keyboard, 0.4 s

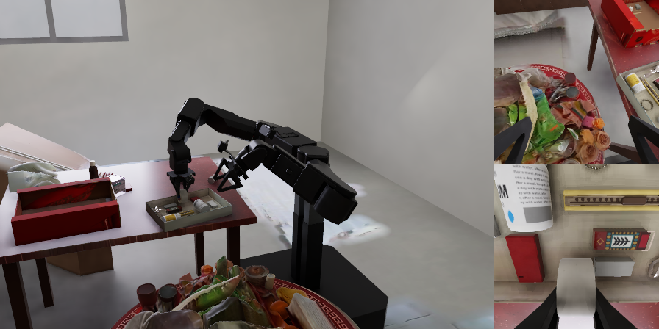R -271 727 1650, -2 100 0, -85 -1 -53, 30. L -93 547 1321, -78 61 -15, -19 0 98, 99. Base. Camera 803, 0 34 94, 100 0 0

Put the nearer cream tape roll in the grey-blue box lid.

R> d2 f11 s2 x29
